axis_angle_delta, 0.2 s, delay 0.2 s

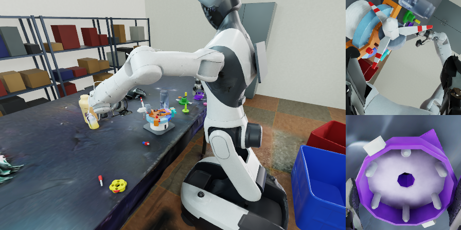R 349 -517 42, -20 17 -96, 66 75 0, 101. L 455 327 237, 24 -84 -49, 50 -33 80, 84. Camera -279 985 684, 46 -75 -47, -85 -53 0

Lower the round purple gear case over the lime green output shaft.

right position: 0.2 1.0 3.5; rotation: 0.48 -0.85 0.21 2.5; gripper: 6.0
left position: -1.2 -4.3 4.2; rotation: -0.80 -0.51 -0.32 11.6; gripper: 8.8
